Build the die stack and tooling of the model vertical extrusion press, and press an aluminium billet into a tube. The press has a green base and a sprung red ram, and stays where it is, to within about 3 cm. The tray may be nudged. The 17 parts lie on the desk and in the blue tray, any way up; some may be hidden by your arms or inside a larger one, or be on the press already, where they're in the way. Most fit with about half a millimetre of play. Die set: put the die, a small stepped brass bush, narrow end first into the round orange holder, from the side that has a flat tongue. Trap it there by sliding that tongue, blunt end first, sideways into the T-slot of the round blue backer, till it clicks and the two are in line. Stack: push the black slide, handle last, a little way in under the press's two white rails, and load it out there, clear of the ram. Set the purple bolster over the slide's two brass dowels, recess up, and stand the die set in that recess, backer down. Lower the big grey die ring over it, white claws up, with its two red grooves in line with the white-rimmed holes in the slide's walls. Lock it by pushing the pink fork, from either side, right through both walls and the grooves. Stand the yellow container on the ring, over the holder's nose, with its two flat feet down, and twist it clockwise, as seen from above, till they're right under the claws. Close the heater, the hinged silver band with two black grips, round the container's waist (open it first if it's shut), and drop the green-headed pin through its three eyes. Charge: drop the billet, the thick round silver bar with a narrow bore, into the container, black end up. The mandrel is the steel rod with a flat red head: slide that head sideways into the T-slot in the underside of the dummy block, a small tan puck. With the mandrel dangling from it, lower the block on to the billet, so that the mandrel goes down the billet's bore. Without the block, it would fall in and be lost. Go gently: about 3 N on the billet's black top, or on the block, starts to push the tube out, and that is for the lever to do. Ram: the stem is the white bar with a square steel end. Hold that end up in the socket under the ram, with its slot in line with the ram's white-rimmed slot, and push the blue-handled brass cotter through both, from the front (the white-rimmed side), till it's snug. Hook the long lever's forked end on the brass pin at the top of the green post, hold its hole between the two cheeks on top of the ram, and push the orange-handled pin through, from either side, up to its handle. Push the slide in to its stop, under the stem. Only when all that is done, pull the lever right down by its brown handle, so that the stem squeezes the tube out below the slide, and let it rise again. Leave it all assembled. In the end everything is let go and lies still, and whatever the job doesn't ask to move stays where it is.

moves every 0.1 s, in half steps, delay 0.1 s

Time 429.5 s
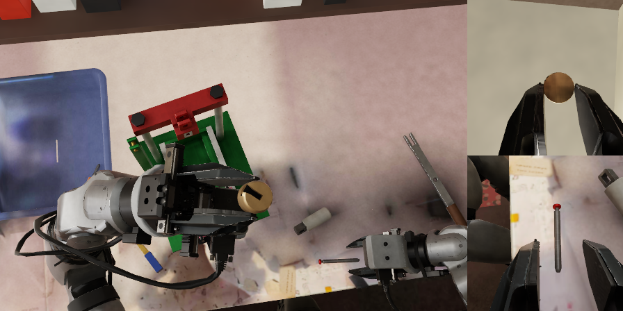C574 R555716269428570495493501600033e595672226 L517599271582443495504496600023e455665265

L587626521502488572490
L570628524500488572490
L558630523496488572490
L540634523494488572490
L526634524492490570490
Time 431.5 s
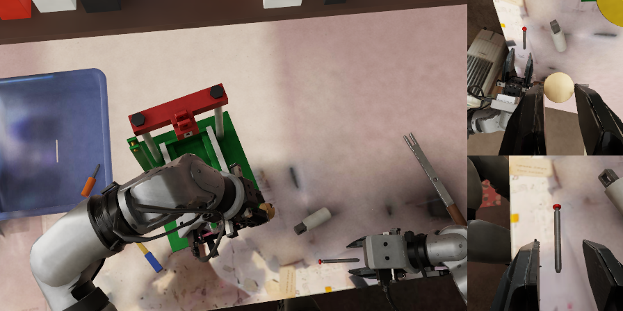C574 R555716269428570495493501600033e596671226 L518689283552586499478515597023e458651265

L504492504
L504492502
L504492504
L504492504
L504492504
L504492504
L504492502
L504492504
L504492502
L504492504
R496504500 L504492504
R494508500 L504492504
R490512499 L504492504
R490512501 L504492502
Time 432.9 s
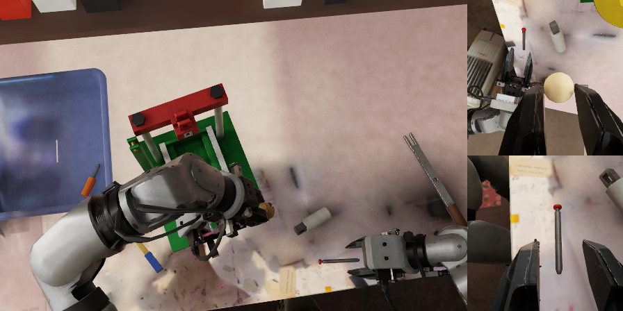C574 R554717269428569495493501600033e595671226 L518689283551586499478514597023e458651265

R492512499 L504494502
R492512499 L502496502
R492510499 L502496502
R490510501500500502500 L502496502
R490510499 L502494500
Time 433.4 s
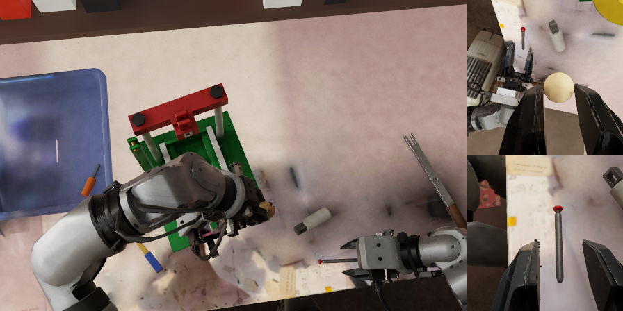C574 R552719269428569494493501600033e595673227 L518689283551586499478514597023e458650265

R494510500 L502494500
R496510502 L502496500
R494510504
R492512501
R496510500
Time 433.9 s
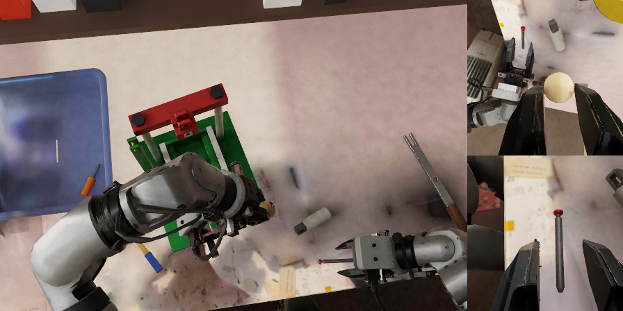C574 R551721269427568494493501600033e595675227 L518688283551586499478514597023e458650265

R496508500
R496506502
R496504502
R496504502
hold
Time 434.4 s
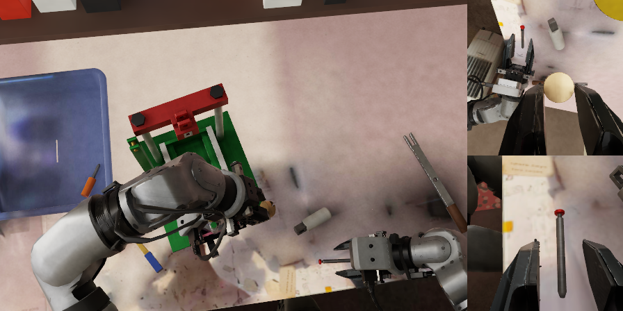C574 R551722269427568494494501600033e595675227 L518688283552586500478514597023e458650265

hold
hold
R498502500502500498466
R500502500502500498466
R500500498500500500480
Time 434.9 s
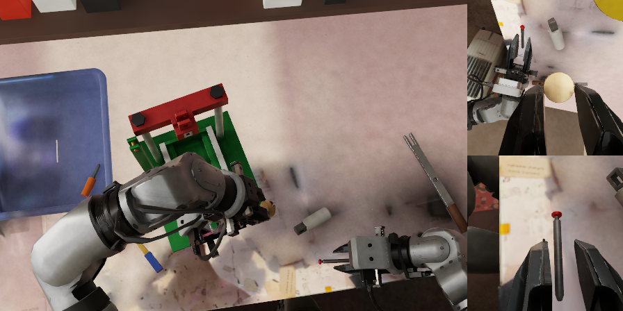C574 R550722269427568495494501600006e595675227 L518688283552586500478513597023e458650265

R500500500500500500494
R500500500500500500494
R502500500500500500494
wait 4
R502484500
R500466500
R496440502
R489422507504500504494
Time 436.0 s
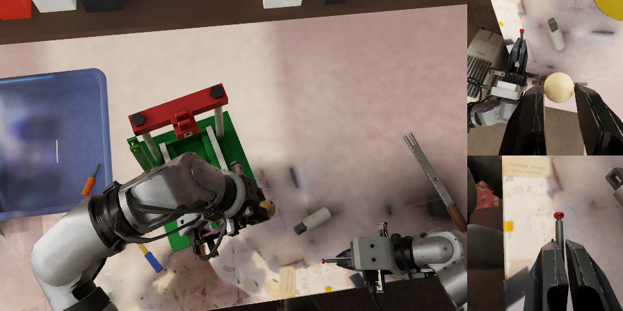C574 R551718269428570496494500600006e595673227 L518688283552586500478514597023e458650265

R480424520507502511494
R471430536511504519494
R462432551514506527494
R457430559518506531494
R453418564519508540494
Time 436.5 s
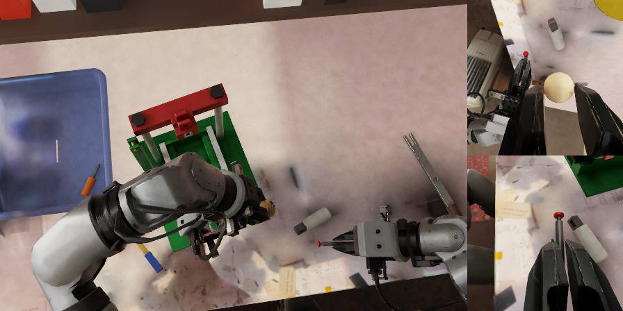C574 R545703277420560503497490599006e595670230 L518688283552586500478514597023e458650265

R451410564519508544494
R456408553517504543494
R461412539515502539494e487532533
R470426526511500533494e488528525
R476434518510498529494
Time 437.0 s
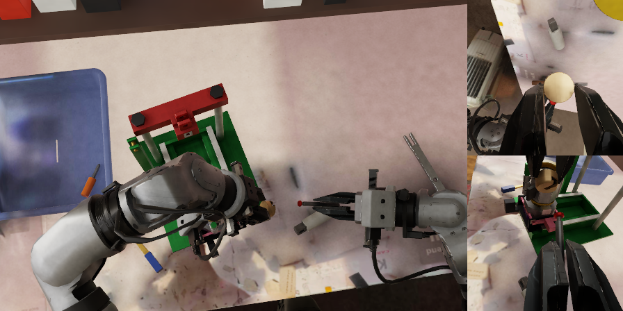C574 R536685288406532512505477597006e593676236 L518688283552586500478513597023e458650265

R479460506507498519494
R476480500505498514494
R474502494503498508494
R473512488504496504494
R483510491
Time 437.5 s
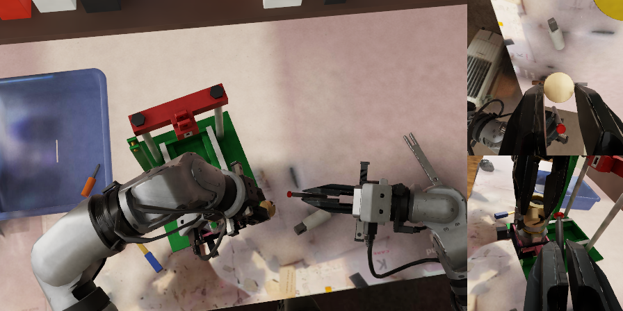C574 R531683288403523512506475597006e592680238 L518688283552586500478513597023e458650265

R491504493
R496498498
R496496498
R496496498
R496496498
R496496498
R498496500
R498496500
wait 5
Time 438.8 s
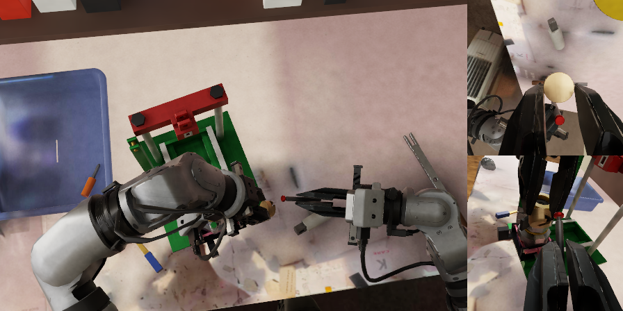C574 R530683287403523512505474596006e591681238 L518688283552586500478513597023e458650265

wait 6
R498504500
R496506500
R496506500
R496508502500502500494
R494510502
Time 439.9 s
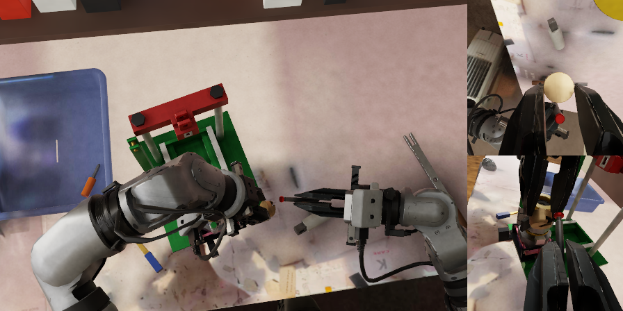C574 R530684287403522511505474596006e591681238 L518688283552586500478513597023e458650265

R494508502
R494508500
R494506500
R494508500
R494506500
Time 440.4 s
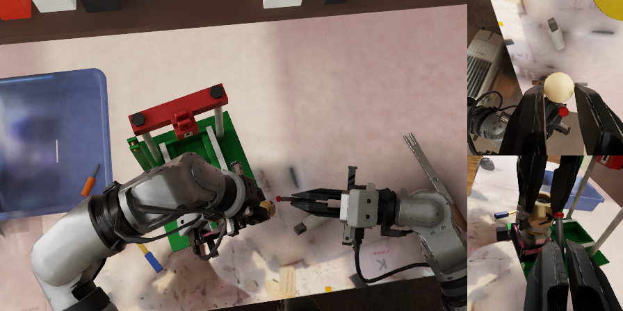C574 R529685287403522512506475597006e591682239 L518688283552586500478513597023e458650265

R494506500
R496506500500502500494
R496504500
hold
hold
